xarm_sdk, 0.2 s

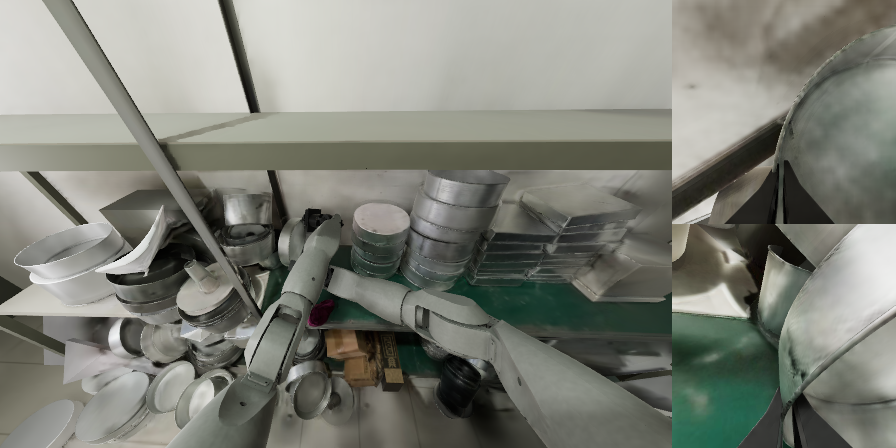R 728 259 64, 52 80 -30, 78 -30 55, 6. L 879 214 222, 67 63 -39, -55 7 -83, 4. Base. Camera 153 62 730, 80 0 -60, -1 -100 -1
right.set_servo_cartesian([727.8, 258.6, 63.8, 118.6, -51.1, 123.8])
right.set_gripper_position(59)
left.set_servo_cartesian([878.6, 214.4, 222.5, -114.9, 23.5, -57.1])
left.set_gripper_position(34)
base.move(0.0, 0.0, 0.0)

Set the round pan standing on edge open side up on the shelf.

right.set_servo_cartesian([725.1, 255.2, 68.4, 119.0, -50.7, 123.9])
right.set_gripper_position(0)
left.set_servo_cartesian([875.0, 215.3, 225.7, -115.6, 23.3, -56.9])
left.set_gripper_position(0)
